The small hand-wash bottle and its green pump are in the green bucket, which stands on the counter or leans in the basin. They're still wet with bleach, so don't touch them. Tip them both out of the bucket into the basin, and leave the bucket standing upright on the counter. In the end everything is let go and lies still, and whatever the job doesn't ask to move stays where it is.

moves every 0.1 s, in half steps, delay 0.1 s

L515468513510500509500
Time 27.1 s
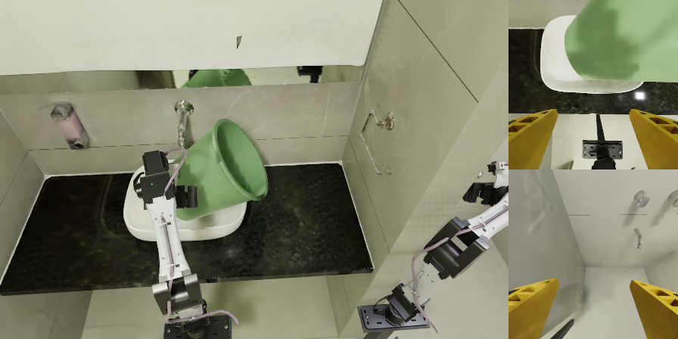C548 R674717426493555583600502506094 L440717412496587549600501506094

L528438526521498521500
L537408537531496529500
L530392539538490533500
L524392537540484534494
L522396536539482536494
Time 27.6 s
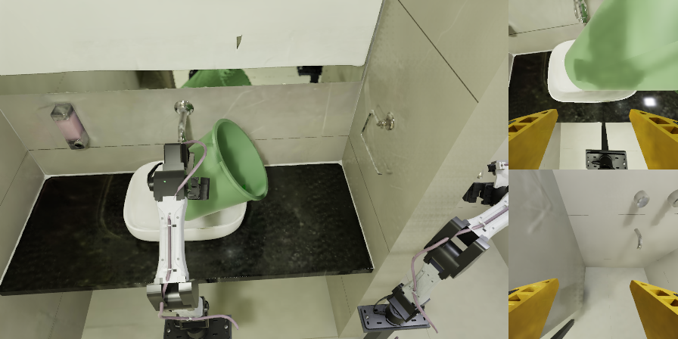C548 R674717426493555583600502506094 L449706418488579560599513501093

L523398533539480536488
L524396531542478534491
L527398528542476534487
L529398526542474534491
L535414528539470536489
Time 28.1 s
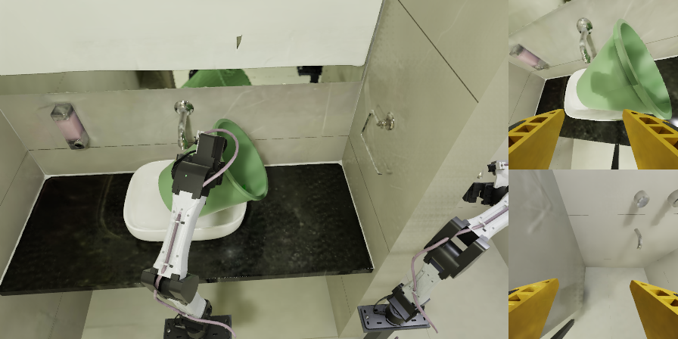C548 R674717426493555583600502506094 L462689426470558576593536509072

L538426531537466537493
L517446520529470526500
L509472524524468524500
L509486526520468523500
L521496532517470520500
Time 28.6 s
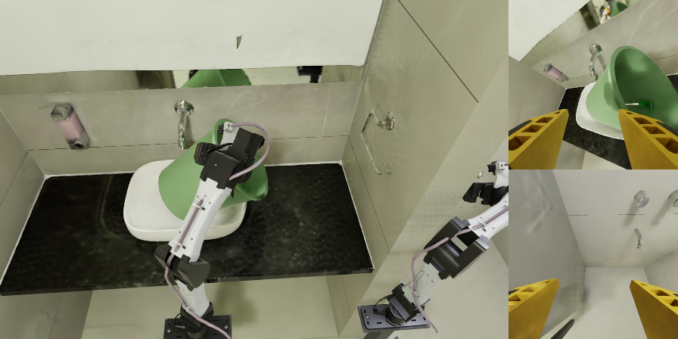C548 R674717426493555583600502506094 L470684432452543577583551523065

L521506532513474517500
L514500523515478511500
L506492513518482508500
L504486508517484505500
L504488508515486505500
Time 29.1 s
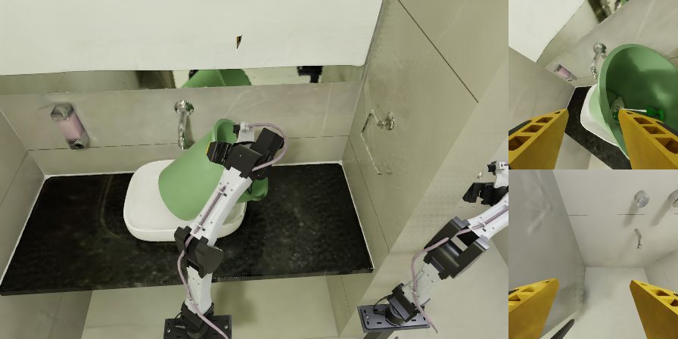C548 R674717426493555583600502506094 L474690439439535571573560532065

L505492510513488504500
L508492509511490504500
L506490506511492504500
L508488507514492502500
L507488504512492502500
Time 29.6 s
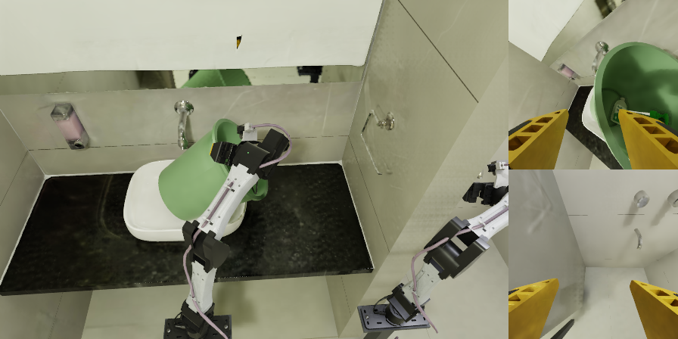C548 R674717426493555583600502506094 L475692441434532568568563537065

L506486502512494502500
L504484501513496500500
L501480498513496500500
L501480498511496499500
L501482498511498499500
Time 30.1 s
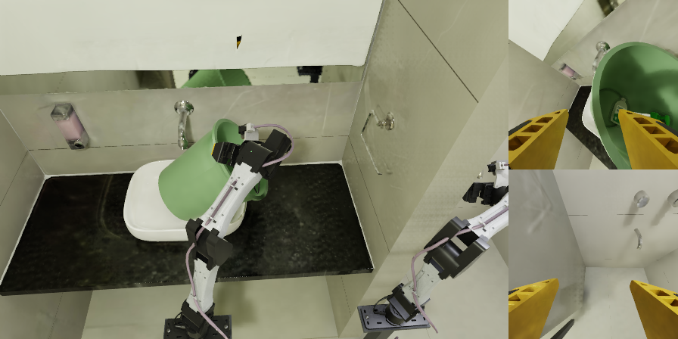C548 R674717426493555583600502506094 L476693441432531567567564538065

L502482501511498499500
L501486498508498501500
L497490495
L499492497
L499494497
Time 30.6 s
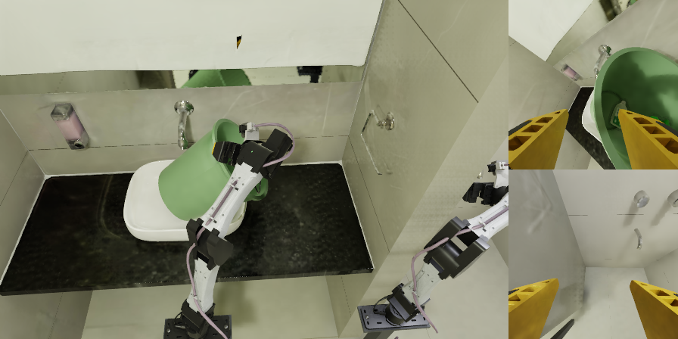C548 R674717426493555583600502506094 L476691442432528567567562541065

L499496497
hold
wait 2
L481516519496496499500
L468530536493494496500
L459538542488494498500
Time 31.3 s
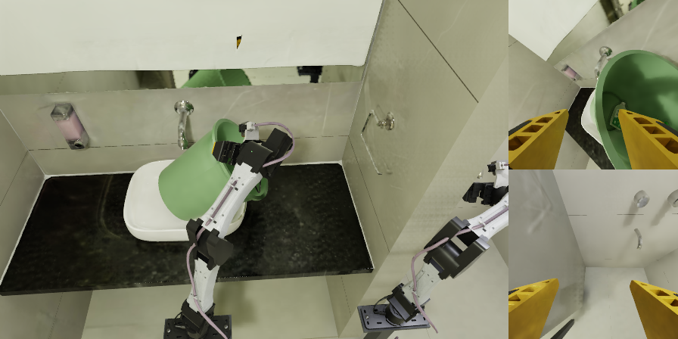C548 R674717426493555583600502506094 L476691443431528567567560544065

L455544536481494500500
L461538530481496500500
L467536529484498499500
L476538530486498498500
L481540527485500500500
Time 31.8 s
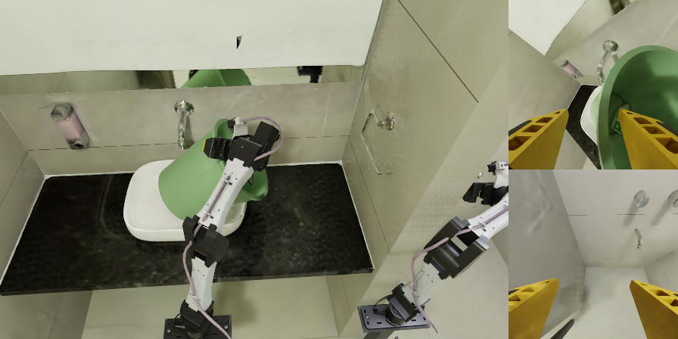C548 R674717426493555583600502506094 L468694448428531563566560546065

L488540524485500501500
L487538521485500501487
L487536521485500501487
L483534522487500500494
L483532522487500500500
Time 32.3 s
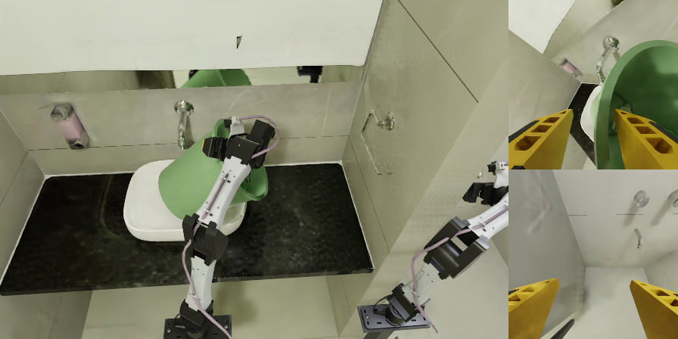C548 R674717426493555583600502506094 L465696451428533561565561545053

L483532520487500500500
L488530517487500500500
L491528516489500501500
L494526513491500501500
L494522511492500499500
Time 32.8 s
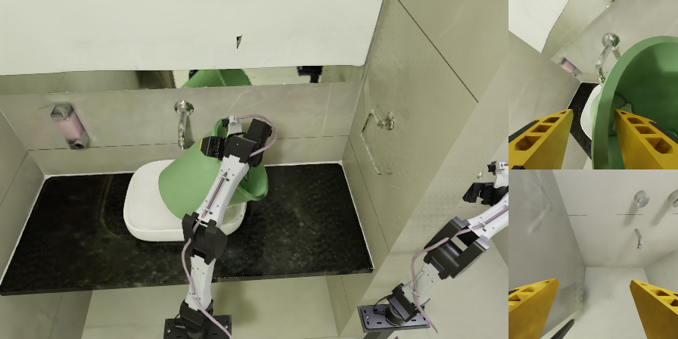C548 R674717426493555583600502506094 L464698452427534560565562544053

L494520511492500499500
L494520511492500499500
L496516507494502500500
L497508503
hold
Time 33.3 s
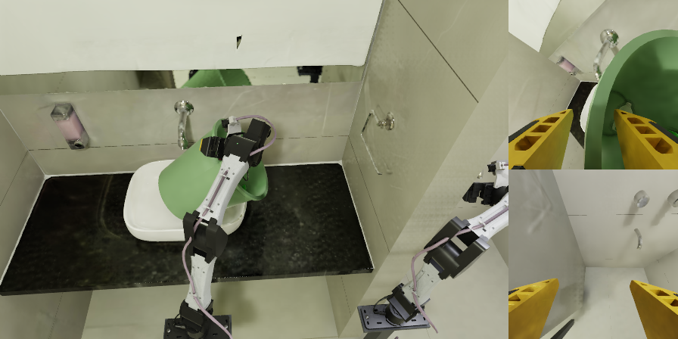C548 R674717426493555583600502506094 L464700454427536559565563542053

L497498495
L497494495
L497492495
L497492495
L497492495
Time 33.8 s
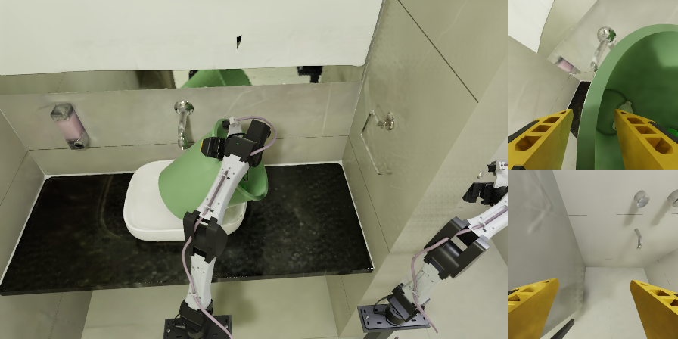C548 R674717426493555583600502506094 L464701454428537559565564540053

L497492495
L497494497
hold
hold
hold
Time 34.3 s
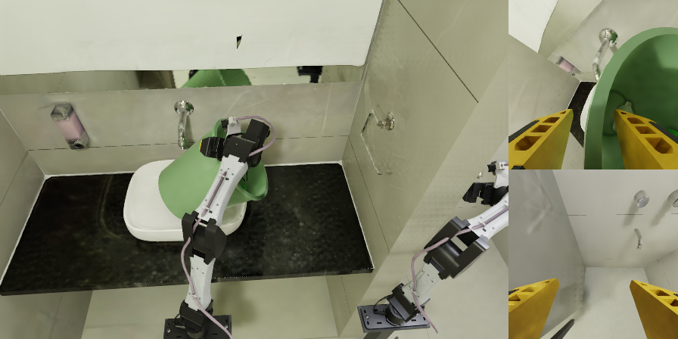C548 R674717426493555583600502506094 L463700453428536559565563541053

L500500500500500500460
L502500501500500500460
L500500500500500500469
L500496500502498501480
L500496500502498501481
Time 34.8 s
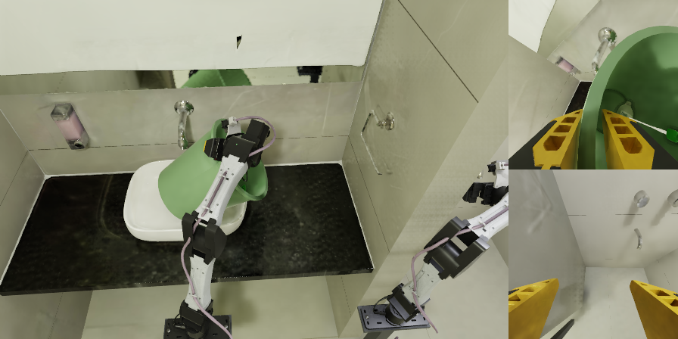C548 R674717426493555583600502506094 L463701453428537559566564541020

L500496500502498501481
L502478473500504500490
L506458449497510501490
L505438426497516503490
L503416411502520507490
L494396401508520509490
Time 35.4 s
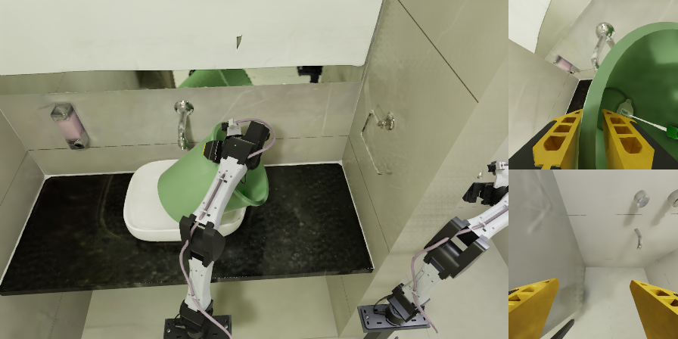C548 R674717426493555583600502506094 L465699446433542561569565531020

L480384397512518514490
L464378396515514519490
L455378397514514523490
L464408428512506521490
L474440456509500518490
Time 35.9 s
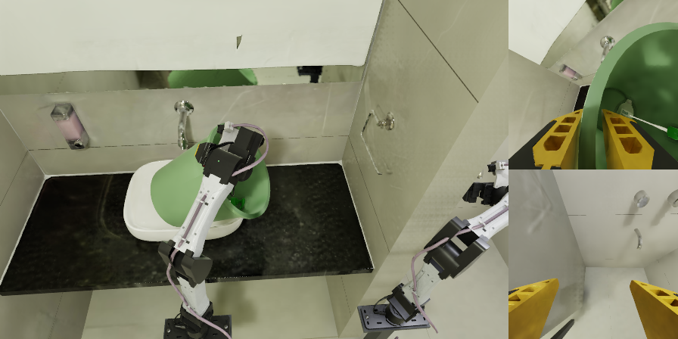C548 R674717426493555583600502506094 L462681429442537572571566523020

L485466481508496515490
L492474491506496513490
L492474491508494509490
L491472489510494507490
L490472491511494506490
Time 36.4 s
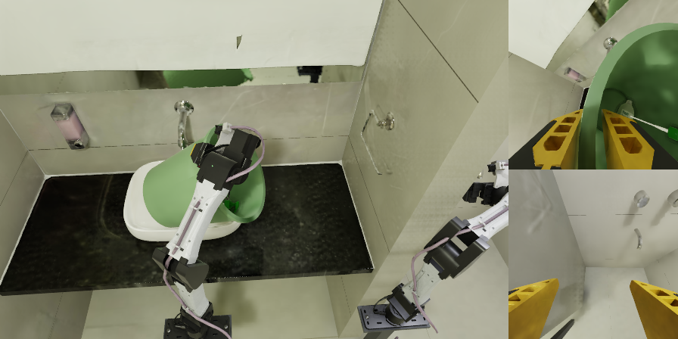C548 R674717426493555583600502506094 L461680428441536573569570521020

L488474490511494506490
L488480490507494504490
L490486491504496501490
L494490492
L497494495
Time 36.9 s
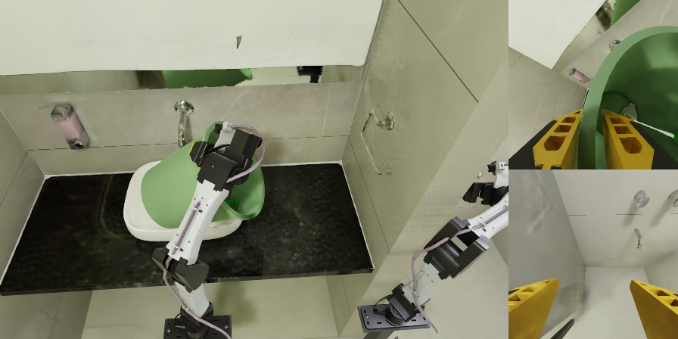C548 R674717426493555583600502506094 L460677427438531572566571526020

hold
hold
hold
L466478487502500507490
L433456474502500513490
L408458466498498520490
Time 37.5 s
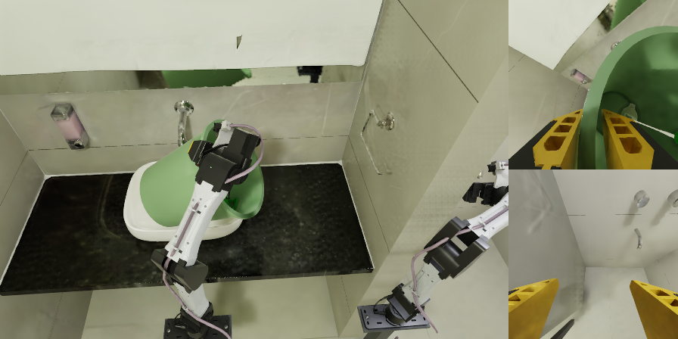C548 R674717426493555583600502506094 L457672426439527574567568530020

L398476465486496529490
L411502482475498532490
L425524503472502529490
L436538517471506524490
L441540521474510521490
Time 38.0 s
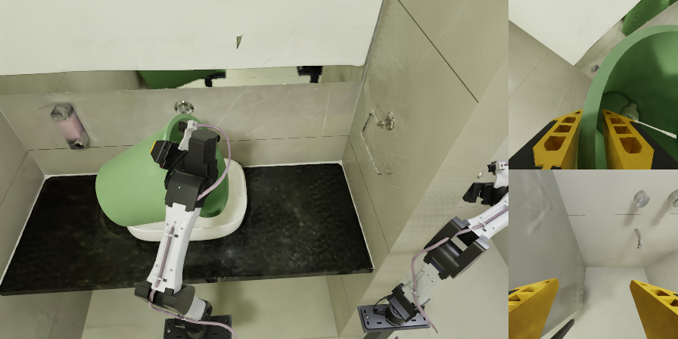C548 R674717426493555583600502506094 L434665417426517566552576539020

L438542522474512521490
L436540524477512520490
L437540526479514521490
L439544539478516522490
L442546551480520523490
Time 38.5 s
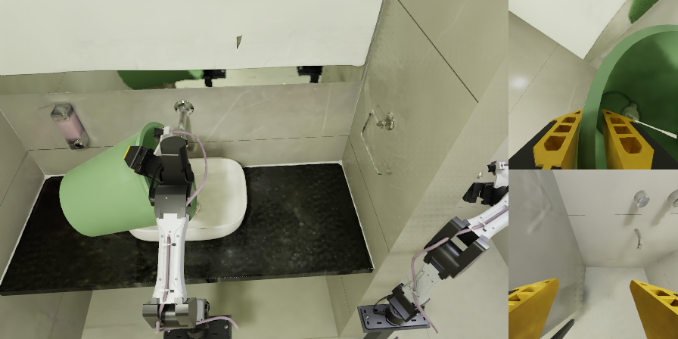C548 R674717426493555583600502506094 L415669415419511557539583540020

L448548559482522524490
L464556579485526527490
L478558594488530530490
L490558598491534529490
L507564603491536535490
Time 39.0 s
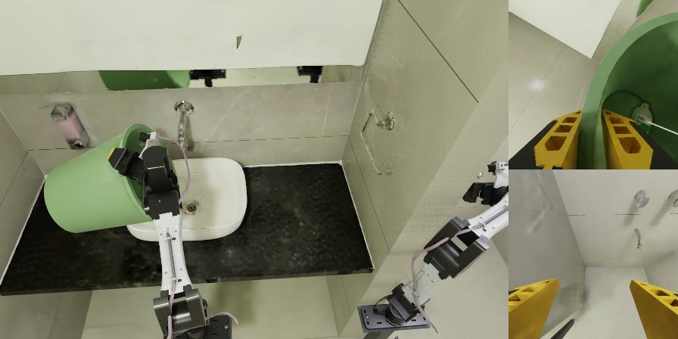C548 R674717426493555583600502506094 L404674421417498555526587542019

L520574607490534539490
L526564590485532533490
L533564582479530533490
L539556575484532537490
L546548573489532543490
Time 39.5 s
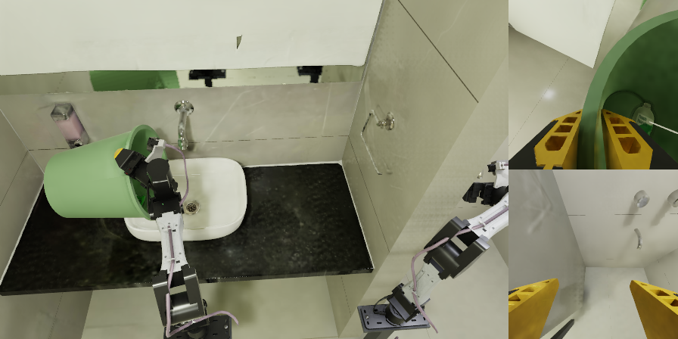C548 R674717426493555583600502506094 L402685432421481558510589544019

L550550573484534543490
L547544563480532536490
L546540559480530538490
L549530551485530539490
L549522551486530537490
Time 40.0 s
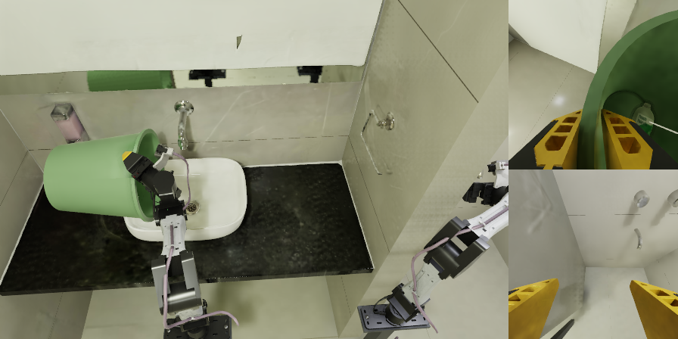C548 R674717426493555583600502506094 L404691436425470559498590543019

L551526552481530538490
L551526550481530538490
L554522549483530541490
L552518546484530537490
L554516547483530539490
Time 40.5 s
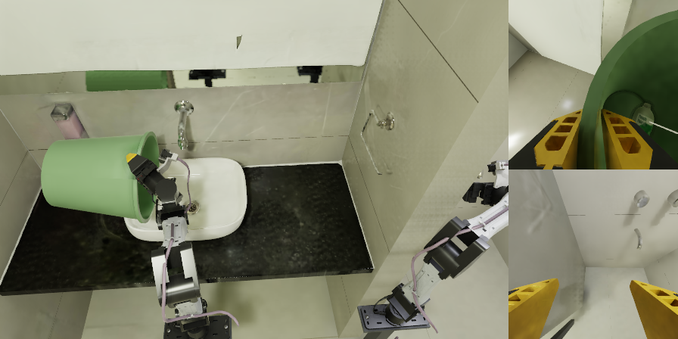C548 R674717426493555583600502506094 L405694437428464560489590542019

L557516545485530541490
L559516546484530543490
L555514545481530538490
L554510542481530534490
L550506539484530531490
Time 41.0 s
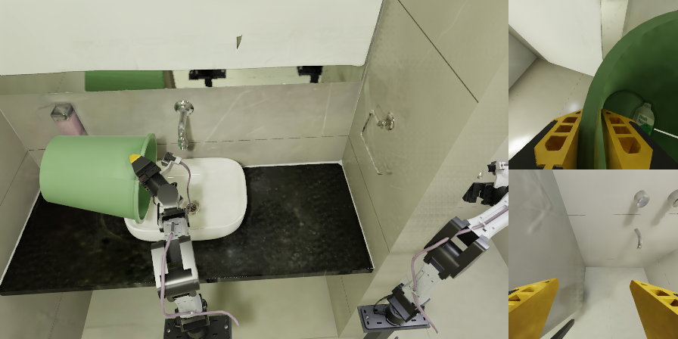C548 R674717426493555583600502506094 L407696438432459560481590540019

L549504537486530529490
L549504537487530527490
L549504537487530527490
L545504535488528524490
L542500532491528520490
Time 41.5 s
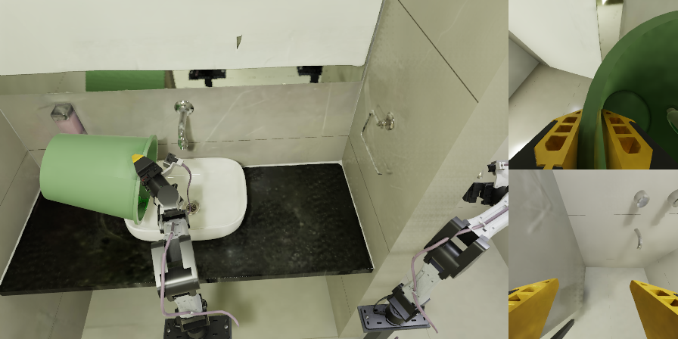C548 R674717426493555583600502506094 L408697440435458563478590538019

L538494527495526517490
L531490520498522514490
L524490516499518510490
L519494512498514506490
L512498510499508504490
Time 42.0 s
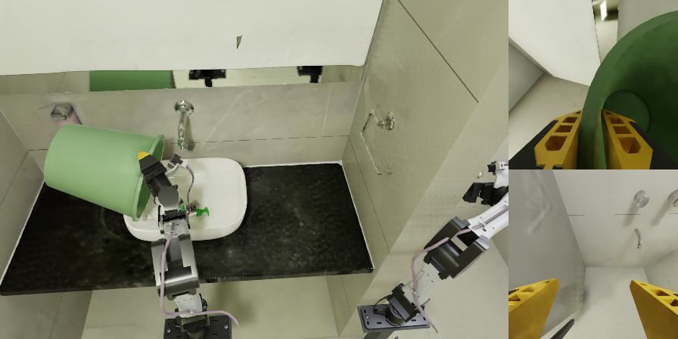C548 R674717426493555583600502506094 L413696443445455570475589538019

L505500504
hold
hold
hold
hold
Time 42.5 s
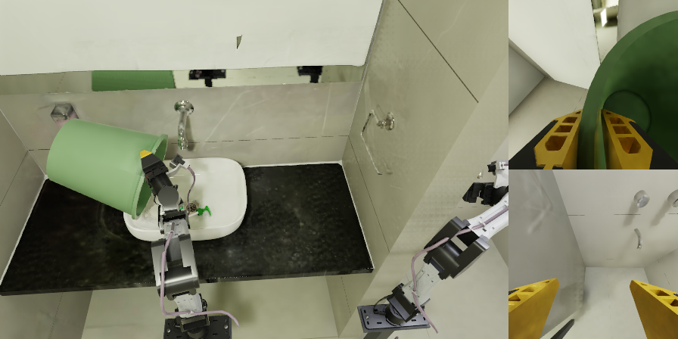C548 R674717426493555583600502506094 L414696444447454571475589538019

L469486498505494485490
L442472496510490474490
L444464492515490473490
L431434480528482471490
L418434480530480465490
L433442481526484471490
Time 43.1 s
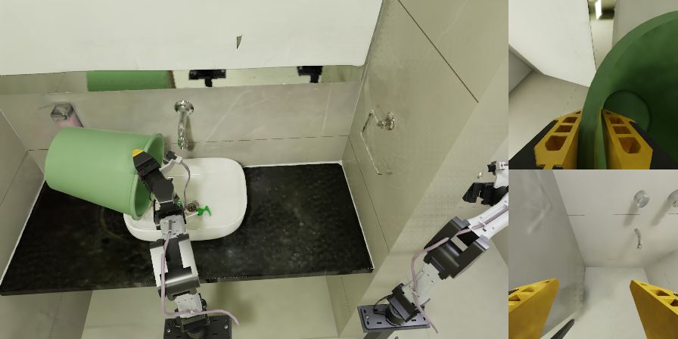C548 R674717426493555583600502506094 L405696445437464569487592536019

L426446476531482468490
L419448476531480462490
L434454477529484469490
L431452467534482467490
L423452465534480465490
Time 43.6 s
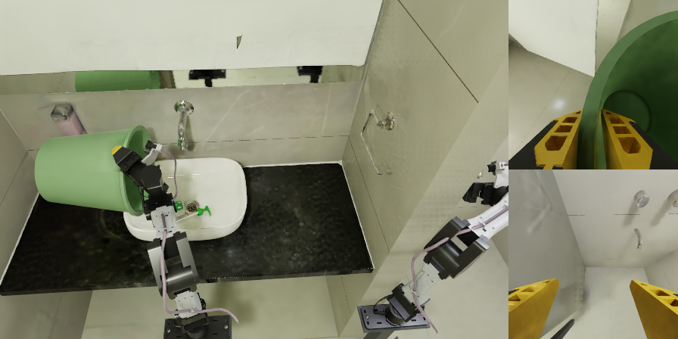C548 R674717426493555583600502506094 L393693444426472561500591541019

L410454459539476458490
L406456451543474457490
L409458444546472456490
L412460440548472456490
L417464438549472457490
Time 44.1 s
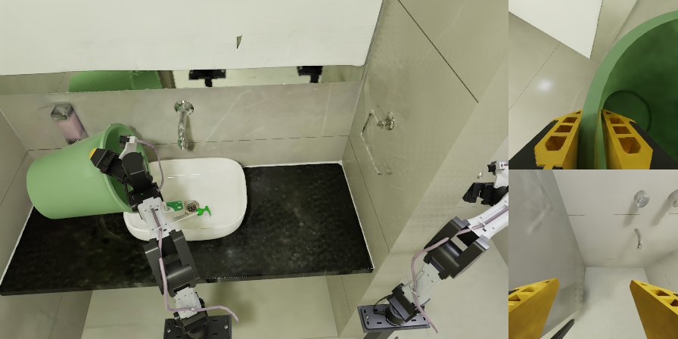C548 R674717426493555583600502506094 L377693439414489550517586548019

L420466436551470458490
L423470438553470458490
L426472436555468461490
L428476435554466463490
L432480436554466463490
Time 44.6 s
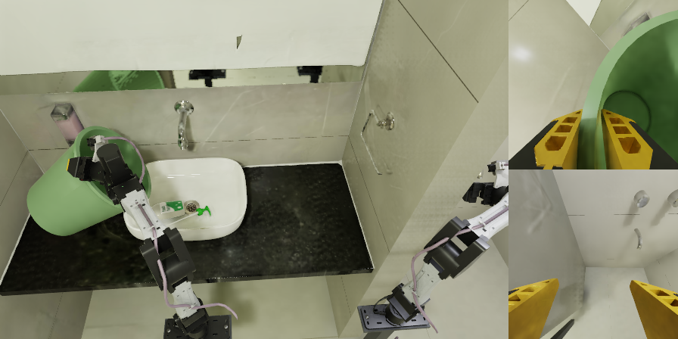C548 R674717426493555583600502506094 L362696430408512537533572561019

L436484438553466465490
L437488440553466465490
L440492443553466465490
L442496444553464466490
L444498444553464466490
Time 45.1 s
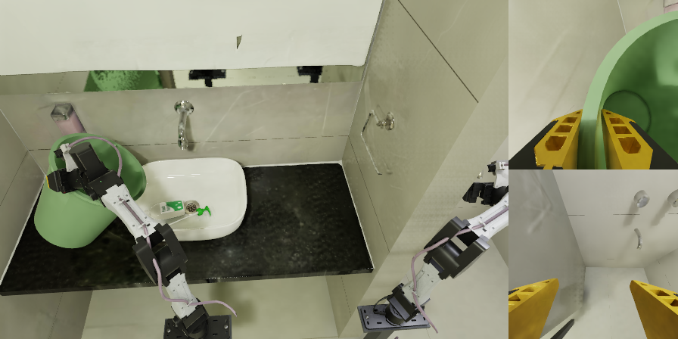C548 R674717426493555583600502506094 L351702420409535524540552575019

L444502444550462468490
L444506446548462467490
L445512449548460469490
L444522451546460468490
L445532455544460468490
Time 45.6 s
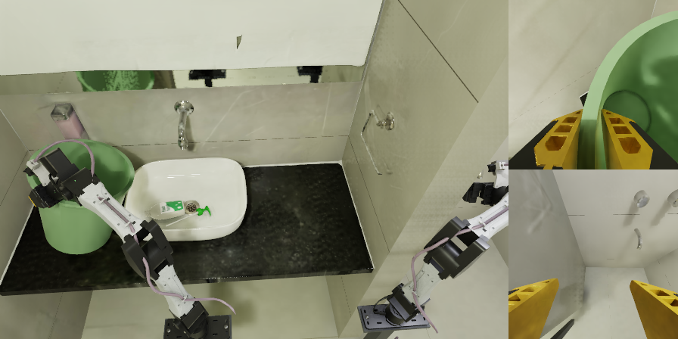C548 R674717426493555583600502506094 L341710410418555515537530588019

L462518469536468478490
L464526476531468481490
L466530476529468482490
L462536475527468481490
L470526476523470486490
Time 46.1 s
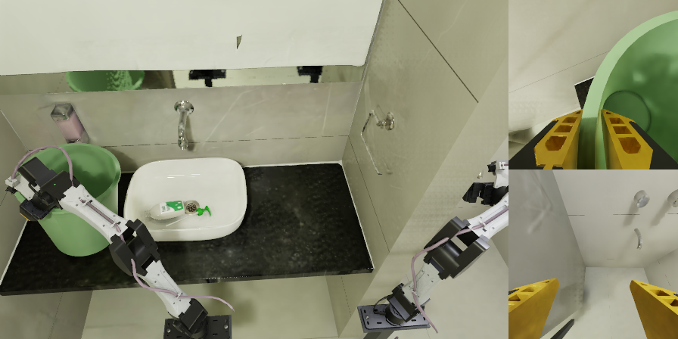C548 R674717426493555583600502506094 L333720405428568512529515595019

L475522479518472489490
L481516486518474491490
L483516488517476493490
L483520486515476492490
L485520482513478492490
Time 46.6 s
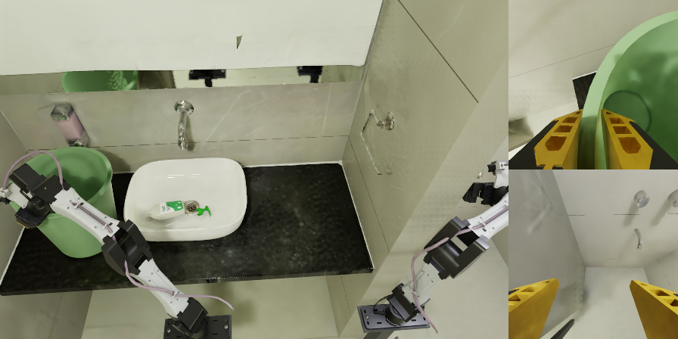C548 R674717426493555583600502506094 L329726403432573510523509597019

L488514486512480495490
L490514486510480495490
L490518486508480494490
L488522486508478494490
L488524486506478494490
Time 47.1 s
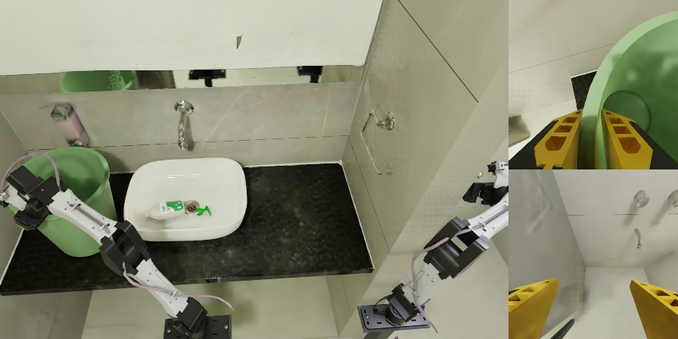C548 R674717426493555583600502506094 L328728403434574510521506598019

L488524484506480494490
L490522484504480495490
L491520482504482495490
L493518483504482495490
L493518483503482497490
L492516485503482497490
L493518483503482497490
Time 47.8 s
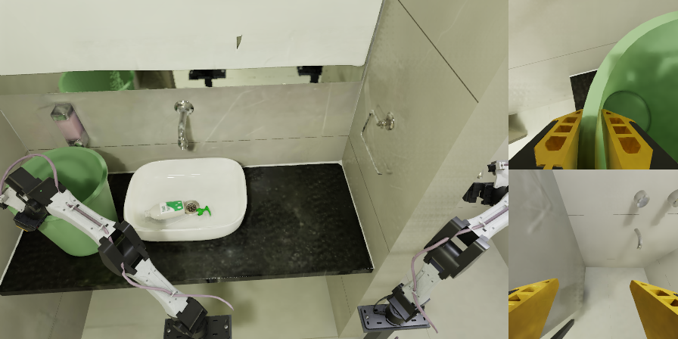C548 R674717426493555583600502506094 L327730403435575510520504598019

L494516486501482496490
L496512486501486496490
L497508489501490498490
L497508491498494499490
L498506493
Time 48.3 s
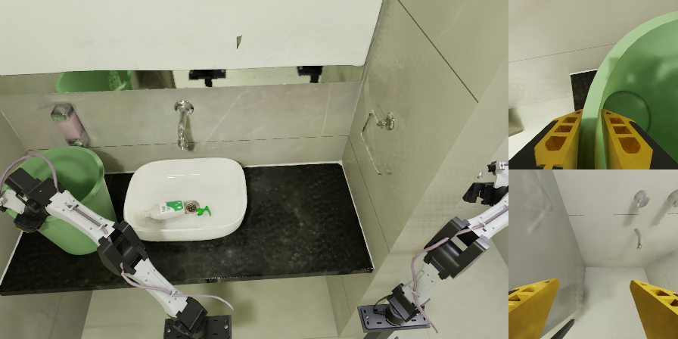C548 R674717426493555583600502506094 L326731402435576508514501599019

L499506496
L499506496
L499506496
L499506497
L499506496
L499506497
L501506498
L499506497
L501506498
L499506497
L499506497
L501504496498500499540
L503502497498500499540
L509496499498500499529
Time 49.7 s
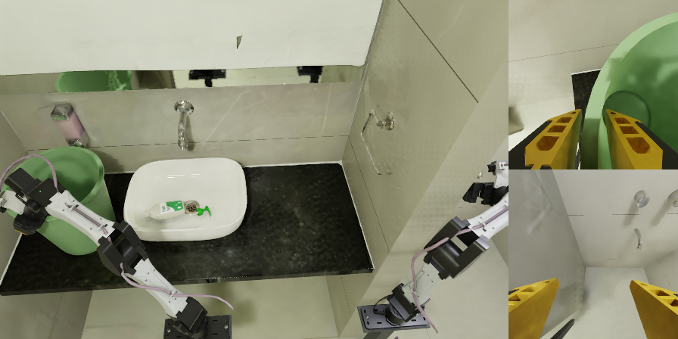C548 R674717426493555583600502506094 L326731401435576507512501599043

L517490505
L548458507
L576424505
L596390501503506503500
L599354513508508515500
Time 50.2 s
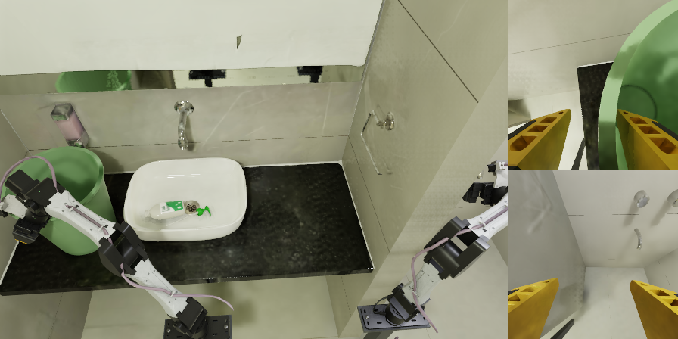C548 R674717426493555583600502506094 L331731397440580501510505599058

L575368516511506518500
L548400515511504518500
L527444513509504511500
L523470514504504506500
L523472514504506506500
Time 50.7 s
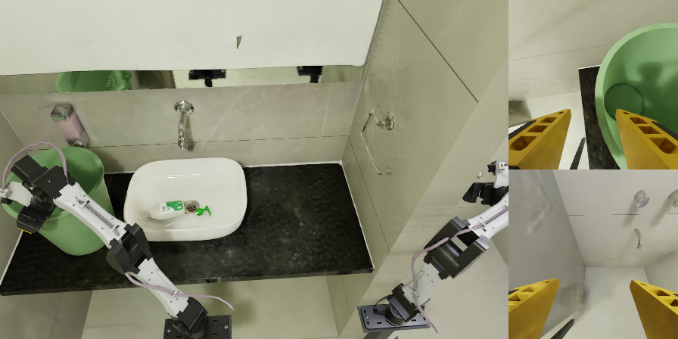C548 R674717426493555583600502506094 L339717397436577504510503599058

L523472514504506506500
L519474512504506506500
L514478509503504503500
L507492504
L501502504
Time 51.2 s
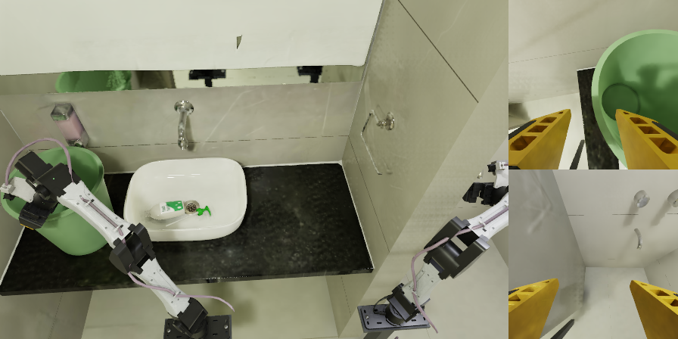C548 R674717426493555583600502506094 L342712398434575506512502599058

L496506505
L496506505
L496506505
L496508505
L496512505
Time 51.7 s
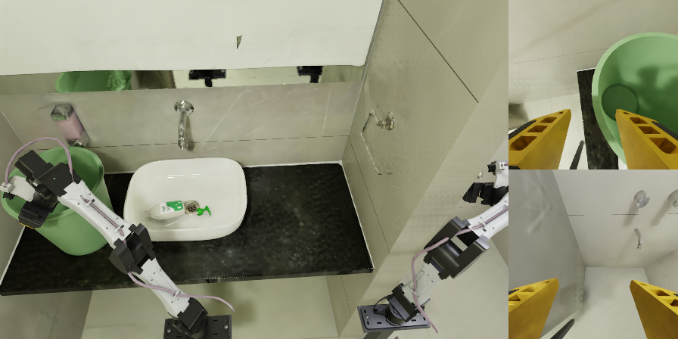C548 R674717426493555583600502506094 L342711398433574507512501599058

L497514503
L499512504
L499506502
L500504500
hold
hold
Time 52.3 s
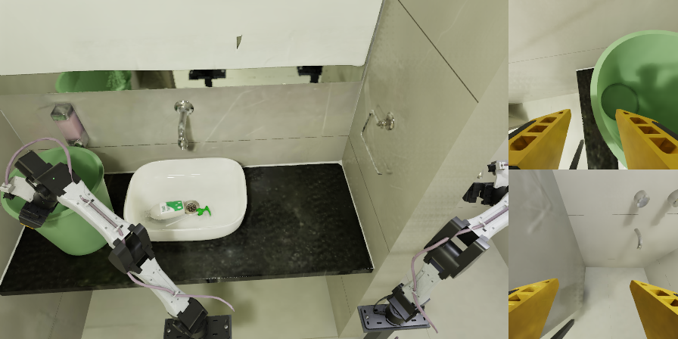C548 R674717426493555583600502506094 L342713399434575507512502599058

hold
hold
hold
hold
hold
